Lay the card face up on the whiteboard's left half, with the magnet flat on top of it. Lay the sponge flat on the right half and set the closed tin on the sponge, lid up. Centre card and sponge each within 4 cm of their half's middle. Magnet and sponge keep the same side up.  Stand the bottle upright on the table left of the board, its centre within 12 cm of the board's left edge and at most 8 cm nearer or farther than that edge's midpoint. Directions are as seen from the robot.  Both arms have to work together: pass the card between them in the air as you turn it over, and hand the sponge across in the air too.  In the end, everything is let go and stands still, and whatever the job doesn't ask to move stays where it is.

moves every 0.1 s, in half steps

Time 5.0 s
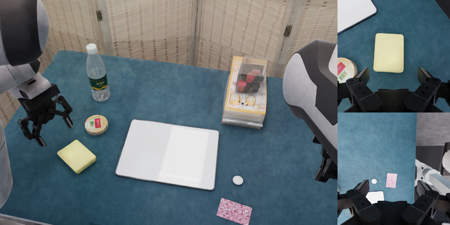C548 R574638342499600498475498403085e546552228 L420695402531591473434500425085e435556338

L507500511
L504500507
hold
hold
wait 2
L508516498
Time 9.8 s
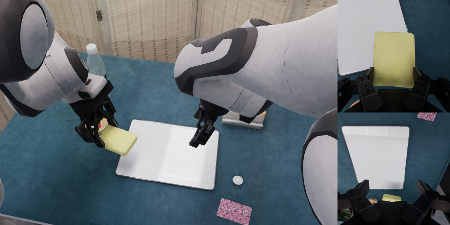C548 R516667384467594505483499402085e550545281 L460691399539591483462499408064e440550326

R451522538502498508500 L571490497502480500490
R451520536502498508500 L567490497502480500490
R460518531502498508500 L559492499500482500490
R469516525501500506500 L547496498500486500490
R473512518 L537496500500490500490
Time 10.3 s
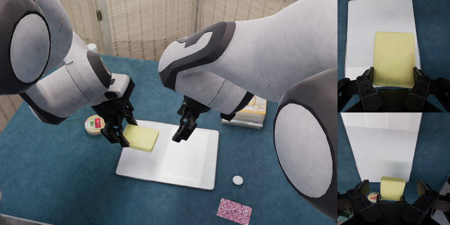C548 R506671391461592506484499401085e548549291 L475689398541591490477500403064e443549322

R485508514501500504500 L524496499500494500490
R486506511 L520496500500494500490
R488506511 L516498500500494500490
R484508512500498502500 L522498499500494500490
R486508511 L520498498
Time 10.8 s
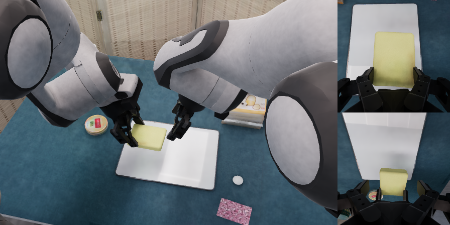C548 R503673394460591506484499401085e547550295 L480688398541591492481500402064e444549321

R488506509 L516498500500496500490
R490504508500500502500 L514498499500496498490
R487504507 L516498500500496498490
R491506506 L512498499
R495504505 L506498501
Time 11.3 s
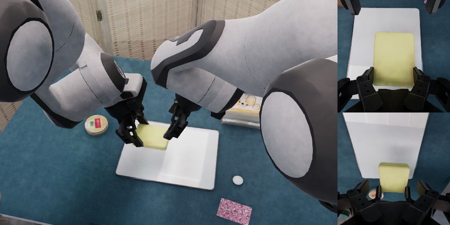C548 R501674395459591506484499401085e547551297 L483688398542591493484500401064e444549321

R497502503
hold
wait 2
R494516499500502502500
R489532496500504502500
R485544497
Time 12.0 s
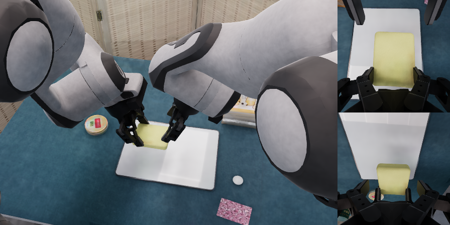C548 R499678395458591507483499402085e546552299 L483688398542591493484500401063e444549321

R485538499
R486528503
R490522502
R494512501
R494508501
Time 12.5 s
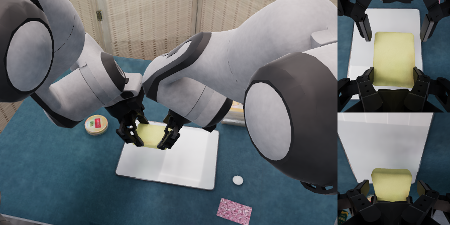C548 R497684395458591507483499402085e545555304 L483688398542590493484500401063e444549321

R495508503
R494514501
R492516502
R492512502
R494510501
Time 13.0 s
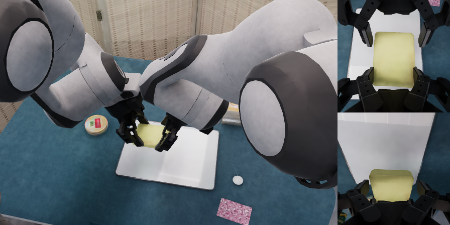C548 R495687395458591507483499402085e544556306 L483687398542590493484500401063e444549321

R498506502
hold
hold
hold
hold
